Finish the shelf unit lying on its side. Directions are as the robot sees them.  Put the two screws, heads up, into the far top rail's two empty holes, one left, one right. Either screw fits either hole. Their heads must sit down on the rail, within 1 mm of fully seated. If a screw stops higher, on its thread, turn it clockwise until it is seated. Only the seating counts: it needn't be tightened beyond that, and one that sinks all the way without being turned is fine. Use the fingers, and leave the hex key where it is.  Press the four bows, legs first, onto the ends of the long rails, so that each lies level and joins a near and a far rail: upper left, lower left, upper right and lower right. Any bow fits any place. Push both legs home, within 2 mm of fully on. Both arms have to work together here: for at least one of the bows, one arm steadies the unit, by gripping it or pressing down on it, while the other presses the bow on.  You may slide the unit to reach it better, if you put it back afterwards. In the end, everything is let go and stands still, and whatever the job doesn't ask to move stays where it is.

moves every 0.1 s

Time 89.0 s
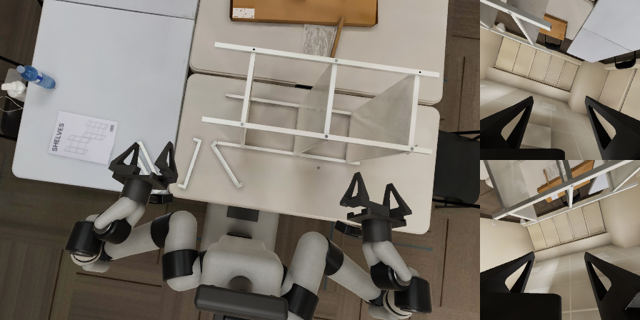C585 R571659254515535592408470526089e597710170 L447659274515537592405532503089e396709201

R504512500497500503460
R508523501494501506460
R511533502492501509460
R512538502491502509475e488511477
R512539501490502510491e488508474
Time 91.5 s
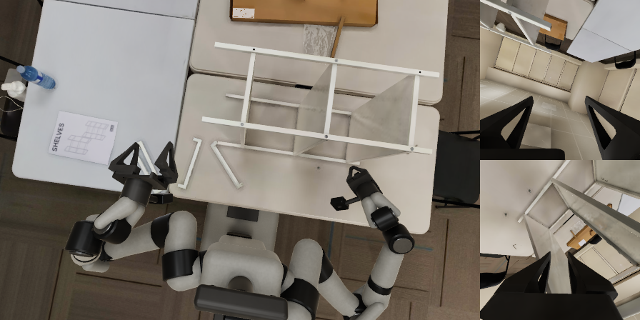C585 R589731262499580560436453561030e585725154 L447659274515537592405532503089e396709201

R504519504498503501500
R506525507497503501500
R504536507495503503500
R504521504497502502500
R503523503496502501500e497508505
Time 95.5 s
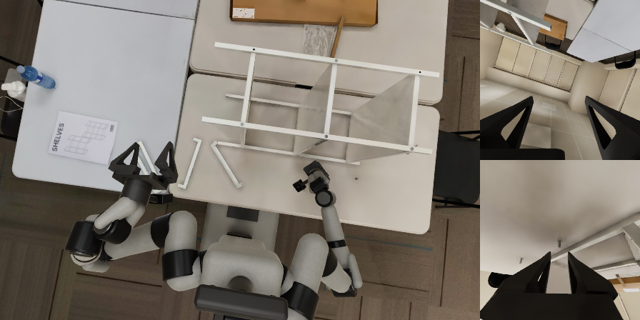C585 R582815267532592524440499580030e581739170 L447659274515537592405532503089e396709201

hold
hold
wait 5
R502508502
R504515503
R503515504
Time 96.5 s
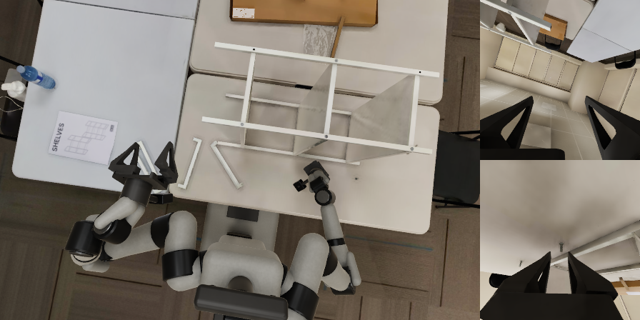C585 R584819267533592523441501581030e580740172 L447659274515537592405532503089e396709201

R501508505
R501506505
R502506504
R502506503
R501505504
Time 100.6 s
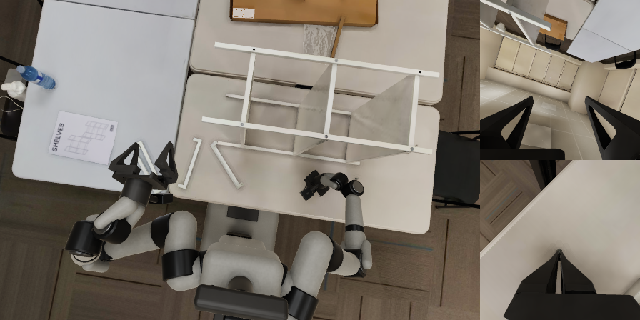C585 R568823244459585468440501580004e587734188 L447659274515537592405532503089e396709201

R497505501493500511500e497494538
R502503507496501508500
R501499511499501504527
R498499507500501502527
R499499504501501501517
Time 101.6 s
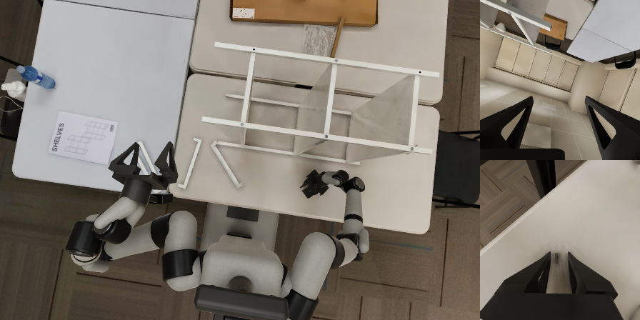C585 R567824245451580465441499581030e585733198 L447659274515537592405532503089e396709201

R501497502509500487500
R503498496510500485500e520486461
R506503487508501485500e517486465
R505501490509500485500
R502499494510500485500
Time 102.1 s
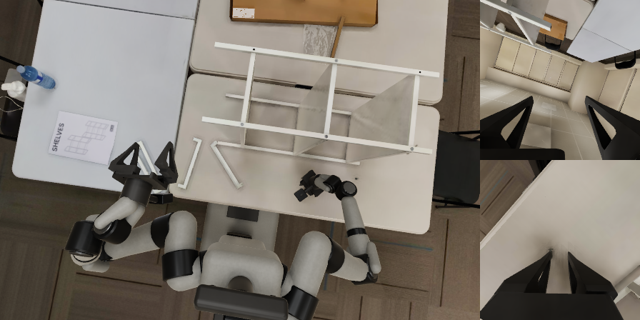C585 R566822247473595482441498580030e592729183 L447659274515537592405532503089e396709201

R503500495510500485500
R504501494510500485500
R503501495510501485500
R501500495510500485500
R501501496510500485500
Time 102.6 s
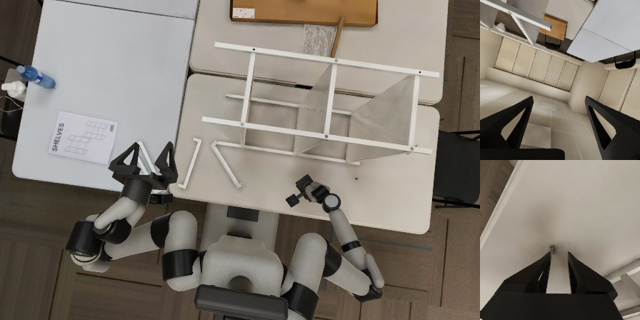C585 R567822246500600501441499580030e593727172 L447659274515537592405532503089e396709201

R501501496510500486500
R500501497510500486500
R499501497510500486500
R498502496510501486500
R497502495509501487500
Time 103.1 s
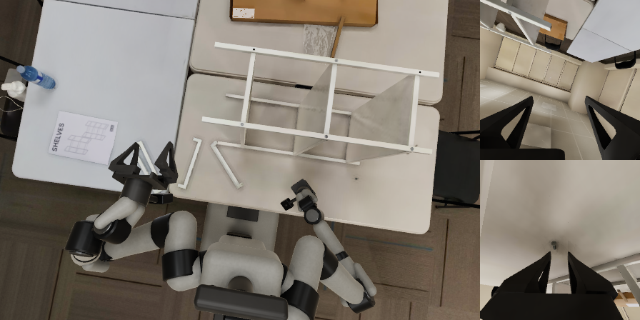C585 R568822246526594520440500580030e588730164 L447659274515537592405532503089e396709201

R497504496505501493500
R499506498
R501506500
R502504500
R501500502e504498504
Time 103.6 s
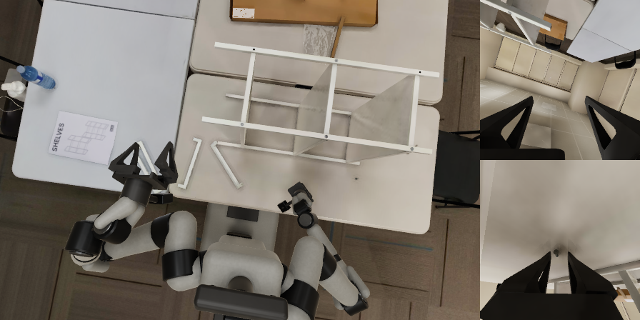C585 R566824244529593521441500581030e585732161 L447659274515537592405532503089e396709201

R502499503e504497504
R502499502
R503499501
R503499501
R502499501
R502499501
R503499501
R503500501
R503500501
R502499501
R502499501
R504501499501499499500
R505502497500498499500
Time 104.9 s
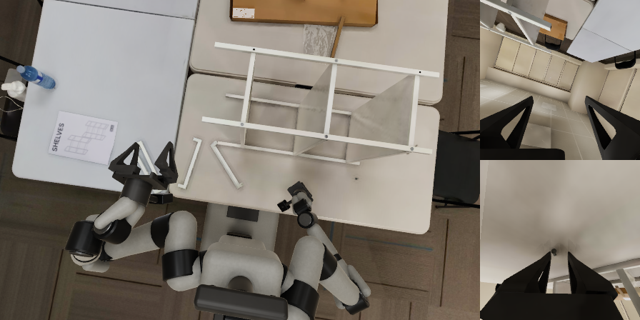C585 R566824245529593523440499580030e586732162 L447659274515537592405532503089e396709201

R506503495500498499500
R505503496500498500500
R504503497e507494505
R504503499e506495506
R502503499
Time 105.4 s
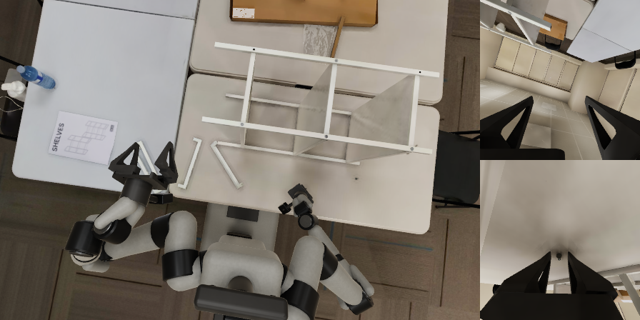C585 R567826242528593522438500579030e587730163 L447659274515537592405532503089e396709201

R504500503
R503501502
R502501501
R502500501500500499495
R502499501500500499495
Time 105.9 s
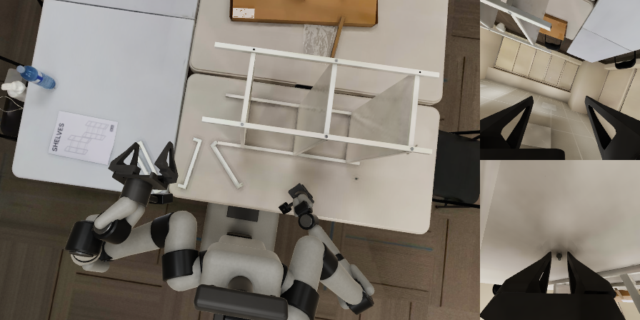C585 R567826242529593523438500579026e588730163 L447659274515537592405532503089e396709201

R502499501500500500490
R502499501500500500490e504496504
R502499501501500499490
R504499501501500499492
R504500500500500500494
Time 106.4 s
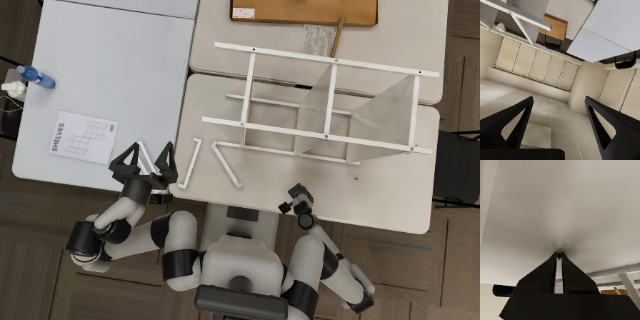C585 R567826243529593523438499579008e588729164 L447659274515537592405532503089e396709201

R503500500500500500495
R503500501500500499495
R503500501500500499495
R503500501500500499505
R502500500
R502500500
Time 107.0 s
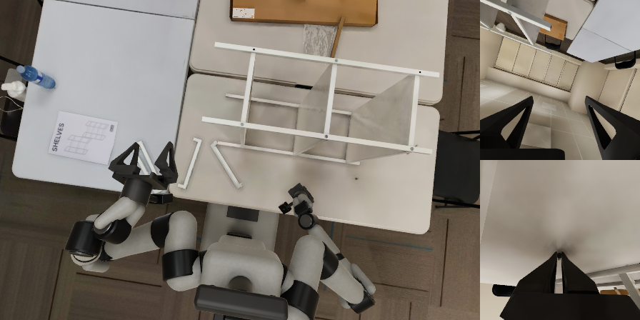C585 R567826243529593523438500578008e589729164 L447659274515537592405532503089e396709201

R502500500
R502500500
R503500500
R502500500
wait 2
R502495499
R502490499
R501478500
R502469501
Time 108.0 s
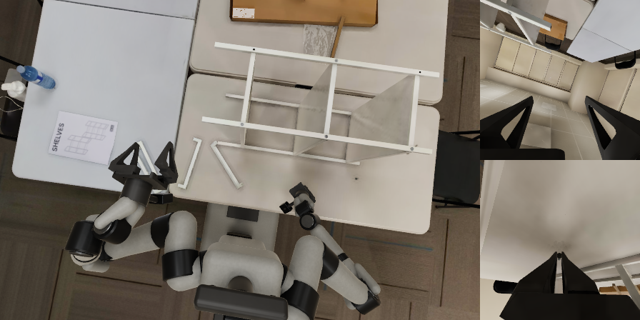C585 R568822244529593524438500578008e591726165 L447659274515537592405532503089e396709201

R494470501497504507500
R487475500494507513500
R486470503494509514500
R488463507495509514500e526449541
R489457507495509513500e524432550
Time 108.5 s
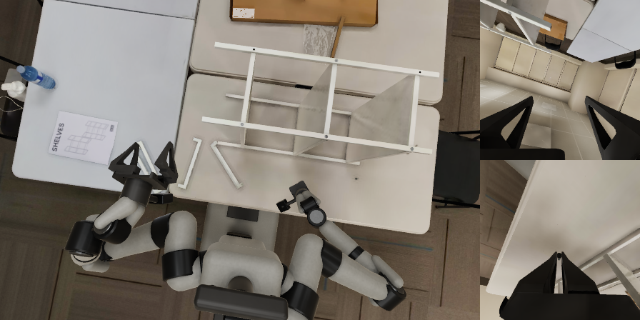C585 R560808242510599511450496586008e601711174 L447659274515537592405532503089e396709201

R496449512496510511500
R501438523499512511500
R501437521500512510500
R499438515499512510500
R499438515500512510500
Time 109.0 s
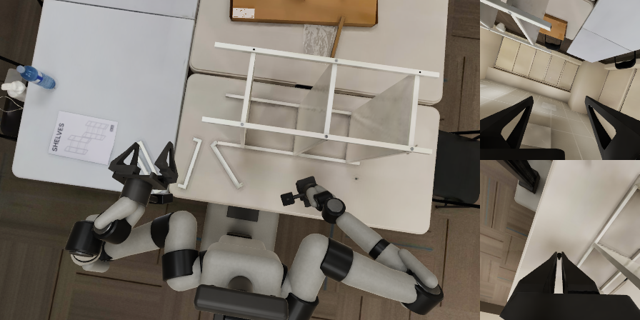C585 R556782244488599500470497595008e604678186 L447659274515537592405532503089e396709201

R501438515501512509500
R502439512500512509500
R504439514501512509500
R505441512500512508500
R507442512500513507500
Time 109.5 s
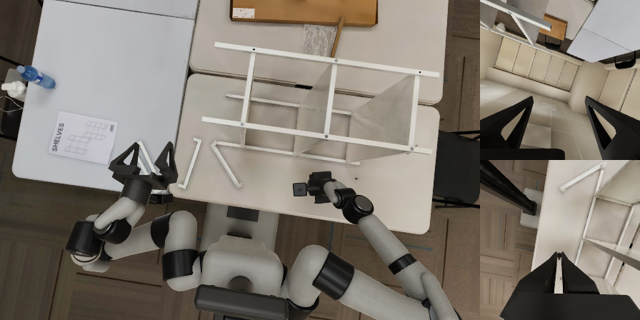C585 R556750249469595502495496600008e597654177 L447659274515537592405532503089e396709201

R509442514501513507500
R511443515502513507500
R514444516502513506500
R515444518503513506500e489491479
R516445519503514507500e492496483
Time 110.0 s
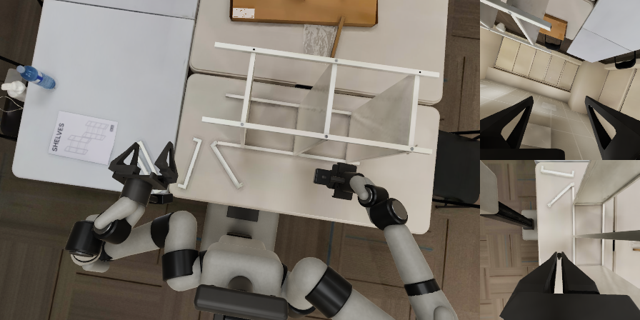C585 R561725255459591511517496599008e590644167 L447659274515537592405532503089e396709201

R518446523504515507500
R517447526504514507500
R521452527504514507500
R522455528505514508500
R524459530505515508500
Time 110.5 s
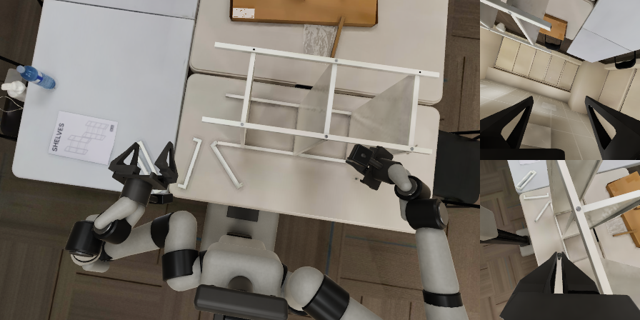C585 R573698269452583530546495588008e590643165 L447659274515537592405532503089e396709201

R527462533505515507500
R523471531505513506500
R519479528505510506500
R519483527505510506500
R512488518504506503500
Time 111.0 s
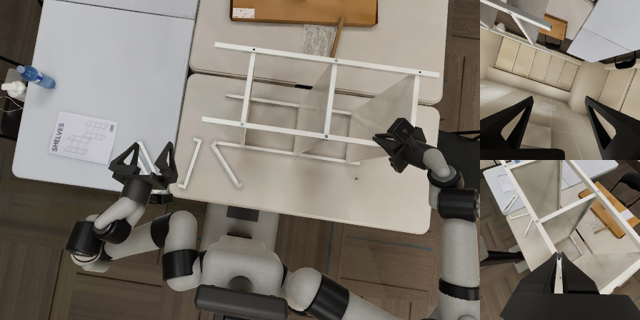C585 R585686282452575546563493577008e593645171 L447659274515537592405532503089e396709201

R512492518503506503500
R517492524504508504500
R524490529505510505500
R513495518503506504500
R512497519503506503500
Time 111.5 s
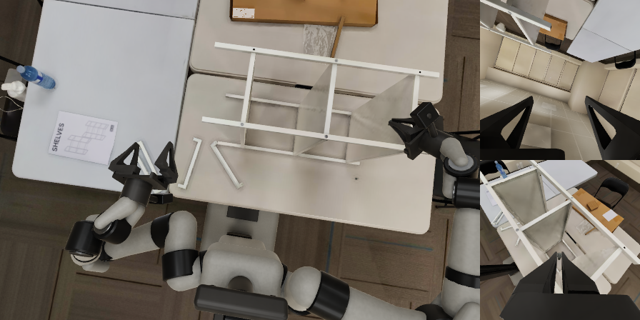C585 R594681292455569557573493567008e596648178 L447659274515537592405532503089e396709201

R518496525504508504500
R524496530505509505500
R513500519503505504500
R511502519503505504500
R518500525505507504500
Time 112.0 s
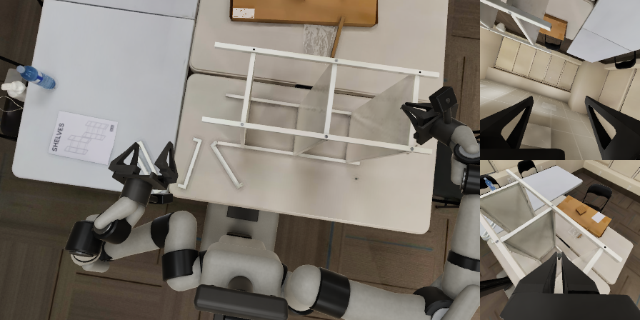C585 R603679303458562567581493558008e598652185 L447659274515537592405532503089e396709201

R524501530505509504500
R512503520503505503500e507516516
R511503520503505503500e507518516
R518509524503507504500
R527513528504509505500
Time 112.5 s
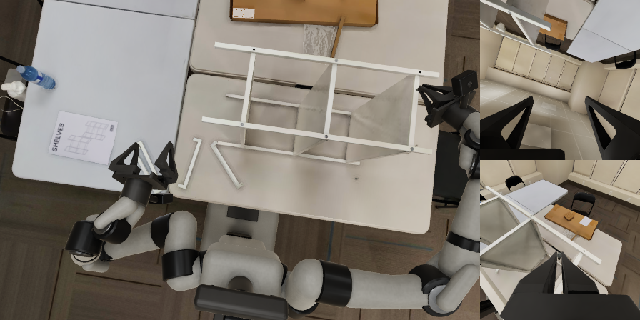C585 R612678314463554575588494548008e601659194 L447659274515537592405532503089e396709201

R512510520502504504500
R511506520503504503500
R517505524505506503500
R519506525505507503500
R511507520504504503500
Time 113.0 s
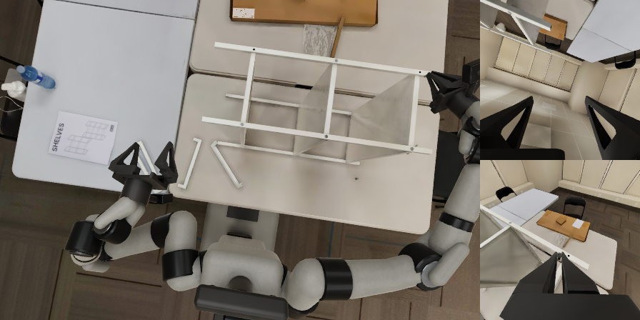C585 R622683326468547582593497538008e601667205 L447659274515537592405532503089e396709201

R509506517503503502500
R510503514503503502500
R508502512503503502500
R505501511503502501500
R503500507
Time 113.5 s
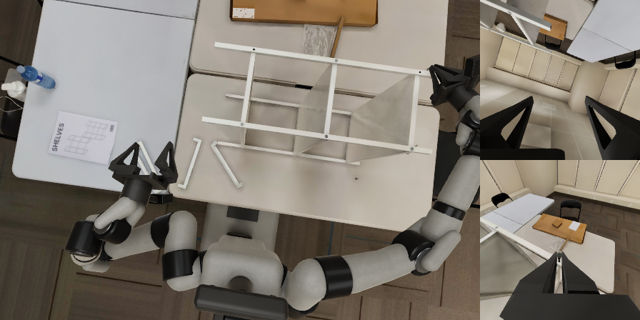C585 R626686331471544585594499533008e599671211 L447659274515537592405532503089e396709201

R501502503
R500503501
R501504501
R501506501
R501506501
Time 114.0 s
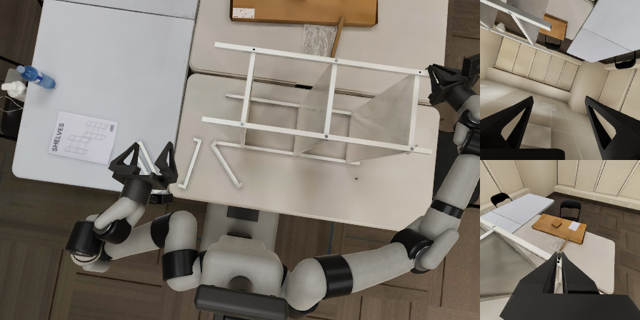C585 R626688332471544585594498533008e599672211 L447659274515537592405532503089e396709201

R501506501
R500504500e502508499
Re502507500
hold
R502503500
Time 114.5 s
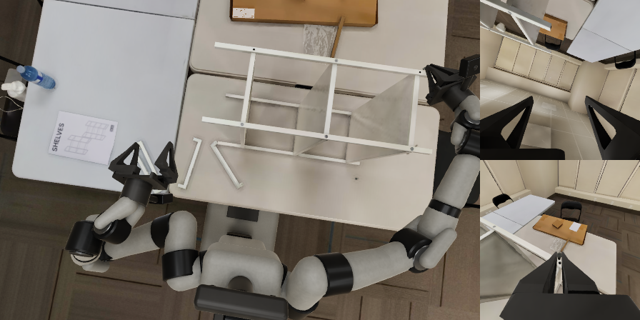C585 R625689332470543585594498534008e600674211 L447659274515537592405532503089e396709201

hold
hold
hold
R501503499
R501506498498500500500
R501508498
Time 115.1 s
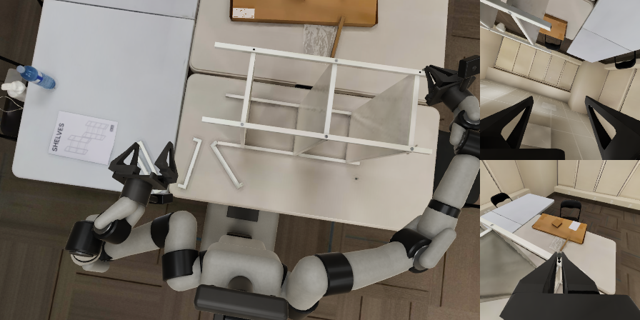C585 R626690332471544585594498533008e600674211 L447659274515537592405532503089e396709201

R500505498498500499500
R499505499
R499506499
R500505499
R500506499
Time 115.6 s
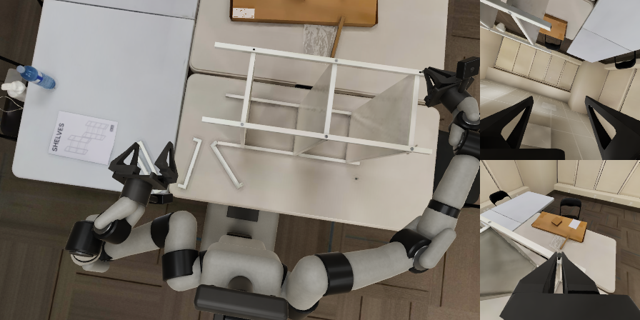C585 R626692332471545585594498533008e600675211 L447659274515537592405532503089e396709201

R500503500
R500502500
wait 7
R499503500
R499506501
R501508500
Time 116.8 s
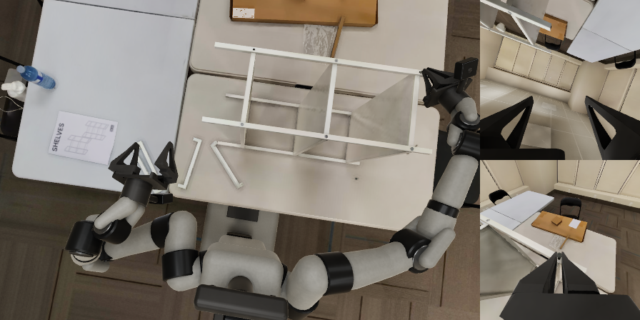C585 R626693332471545584594498533008e600675211 L447659274515537592405532503089e396709201

R500507501
R500506501
R500506501
R500506501
R501506501
R501506500
R502506500
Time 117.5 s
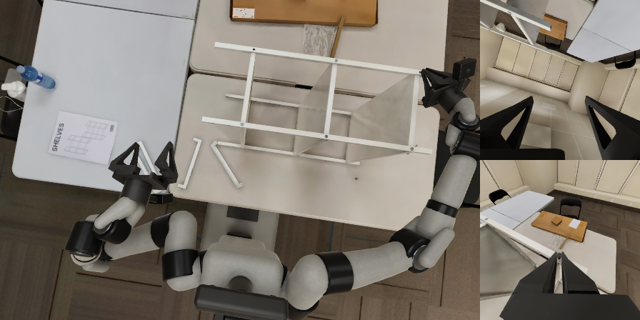C585 R625695332471545584594497534008e600676211 L447659274515537592405532503089e396709201

R502508499
R502508499
R501508499
R501505500
R501502500
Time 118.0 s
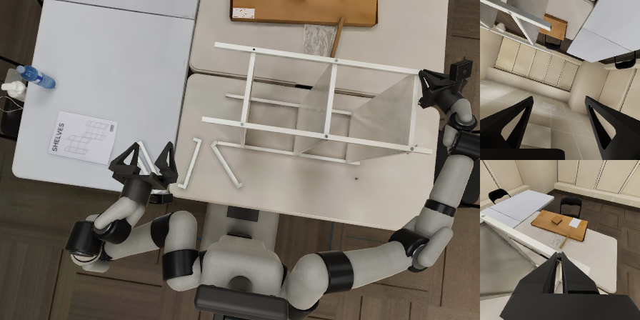C585 R625697332471545584594498534008e600677211 L447659274515537592405532503089e396709201

hold
hold
R500501500500501500517
R500501500500501500517
R500502500500500501512
hold
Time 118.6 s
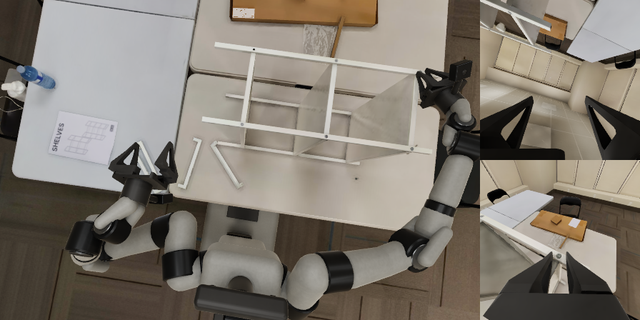C585 R625697332472545585594497533024e600677211 L447659274515537592405532503089e396709201

hold
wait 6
R498499502498493501495
R496496504497487501495
R496496505498484500500
R494494505501482500500
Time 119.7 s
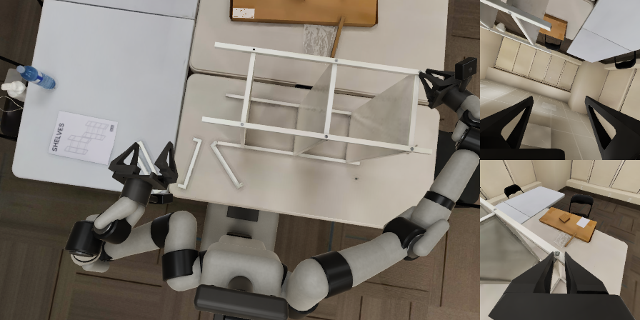C585 R627697332459548578589500547019e597676218 L447659274515537592405532503089e396709201

R493496505501489500500
R492498505500497500500
R495496504
R499497502
R500497501
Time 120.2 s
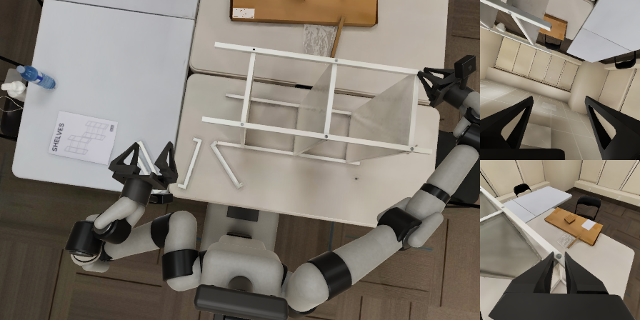C585 R625697332452547574584500555019e593675224 L447659274515537592405532503089e396709201

R499497501
R500497501
R499497502
R500497501
R500497501
R500497501
R500497502
R500497502
R500497501
R501497501
R501496501
R501498501
R502500501
R502499501500500500495
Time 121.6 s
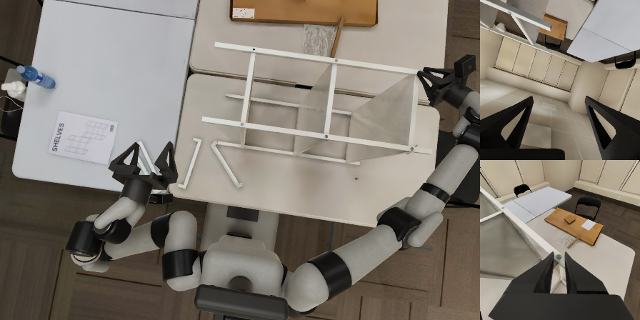C585 R625697333452547574584500555018e593675224 L447659274515537592405532503089e396709201

R501498501500500500495
R500498501500500500492
R499497501501500499493
R500499501501501499495
R500499502500501499495
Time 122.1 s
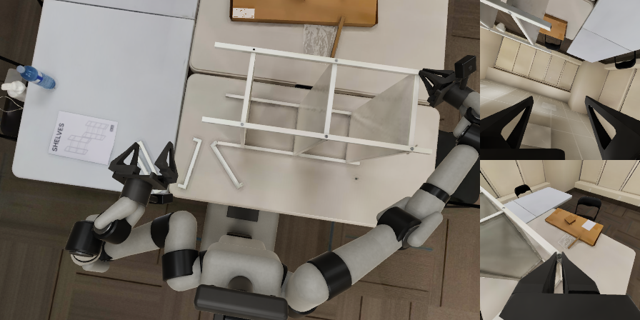C585 R625697332451547574583500555008e593675224 L447659274515537592405532503089e396709201

R501498502500501499495
R500498502500500499495
R500497502501508499505
R501498502500515499500
R500498499500517500500
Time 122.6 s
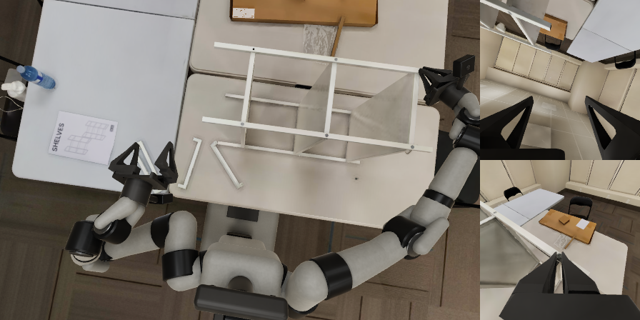C585 R625697334462546580590500543008e596675218 L447659274515537592405532503089e396709201

R503498498500518499500
R502500498499518499500
R503500498499518499500
R502501498499517499500e506506489
R501501499500517499500e505508493
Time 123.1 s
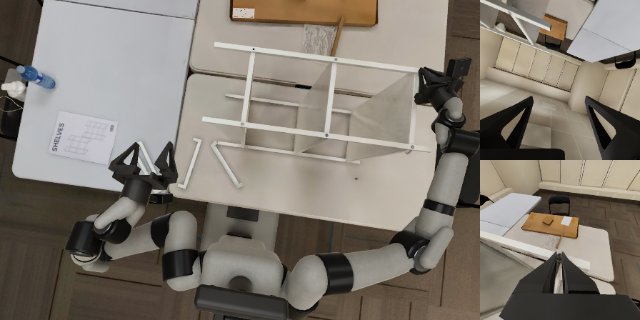C585 R625696334489546588599500513008e600675210 L447659274515537592405532503089e396709201

R501502499500518500500
R502502499499518500500
R501501499499517499500
R501501499499518499500
R501501499499511499500
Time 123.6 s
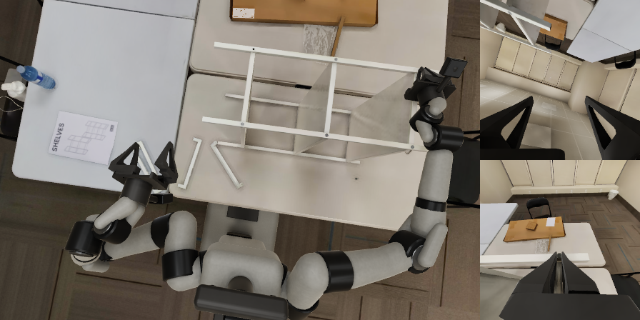C585 R626696334514546588599501484008e601677210 L447659274515537592405532503089e396709201

R500501499499503499500
hold
hold
R501500499500500500514
R501500499500500500512
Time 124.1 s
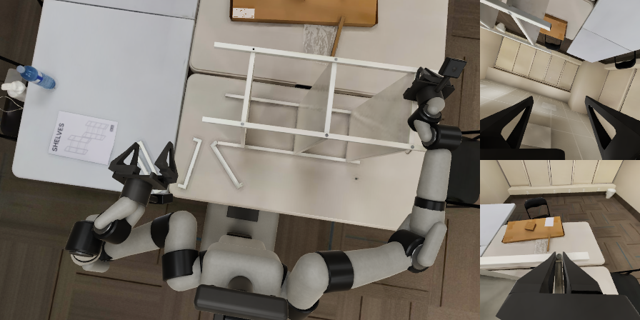C585 R626696334516546587598501481012e600678210 L447659274515537592405532503089e396709201

R501500500500500500508
hold
hold
R499498500
R499498500
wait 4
R500493498500500499511
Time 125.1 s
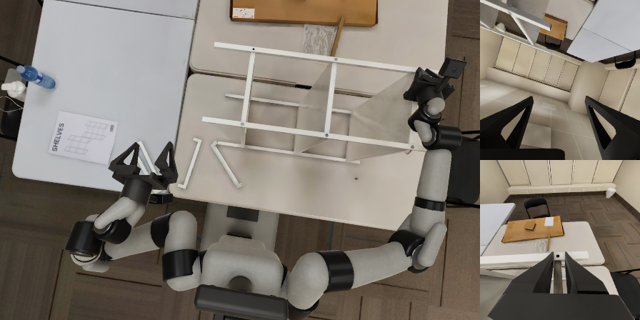C585 R626697333516546587598501481021e601677210 L447659274515537592405532503089e396709201

R499487497500500499511
R499475493500500500506
R499463490
R504472484494497499500
R510489480488494498500
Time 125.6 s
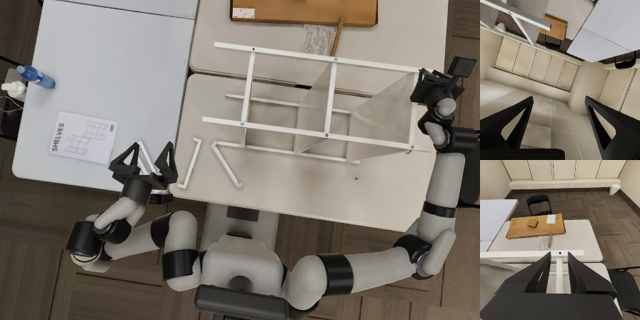C585 R624689329513551585599501484029e601672208 L447659274515537592405532503089e396709201

R513501477484492498500
R513505476483492499500
R512503476484492499500
R512500477485492498500
R510504476485491498500
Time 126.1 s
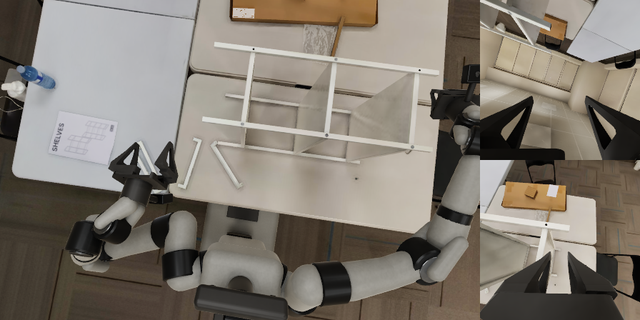C585 R633693315504576565600494501029e598663208 L447659274515537592405532503089e396709201

R512506474485491498500
R516506472485491498500
R518505471485491497500
R510501484492494498500
R509502485493494498500
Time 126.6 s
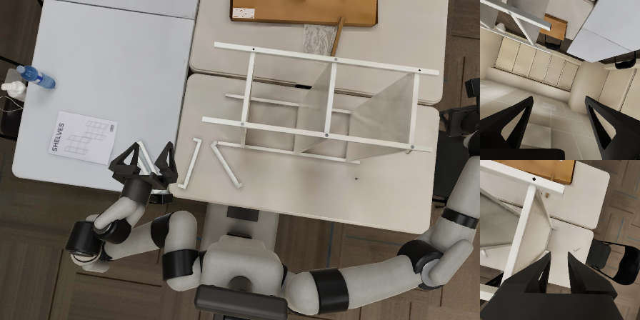C585 R641697302501589546599492515029e596658207 L447659274515537592405532503089e396709201

R513507478490492497500
R515507477491495497500
R515506477491495496500
R518507474490493495500
R519508474491494496500e504502491
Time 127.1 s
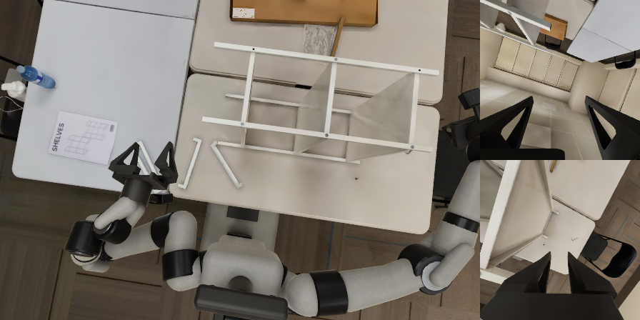C585 R646702292500595531595490530029e596657206 L447659274515537592405532503089e396709201

R520510473491495496500
R520514472491494495500
R519519471490494495500
R519519471490494495500
R519517471491494494500
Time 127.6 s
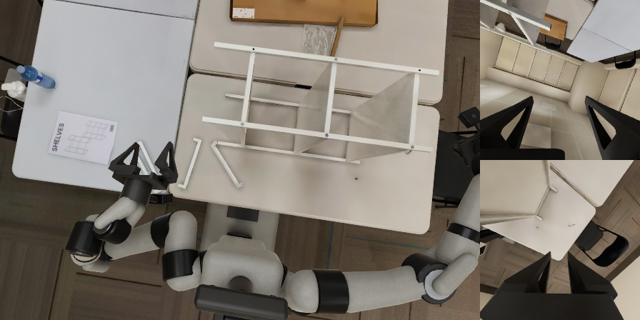C585 R657709278507599515589487543029e598658200 L447659274515537592405532503089e396709201

R519519471491494494500
R513512482494497496500
R512513483495497495500
R514517479494495494500
R518523472492494494500
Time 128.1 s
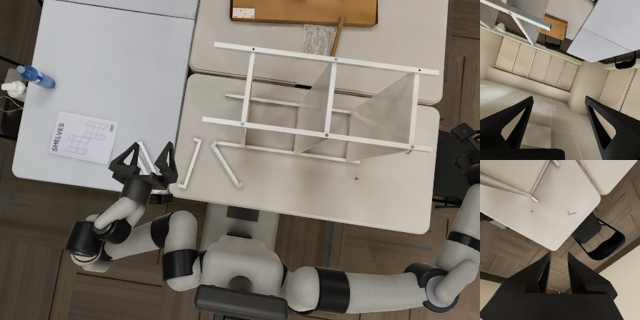C585 R663717268515599505584485552029e599658195 L447659274515537592405532503089e396709201

R514515480495497496500
R511515483495497495500
R510521482494494493500
R512528476493493493500
R510518482495496496500
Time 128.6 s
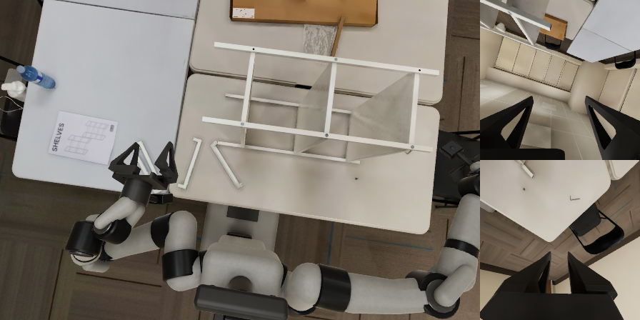C585 R669728257524597496578483560029e600660192 L447659274515537592405532503089e396709201

R508517485496496496500
R507524485495493494500
R507530479493493493500
R504521485495496497500
R501520491496495497500
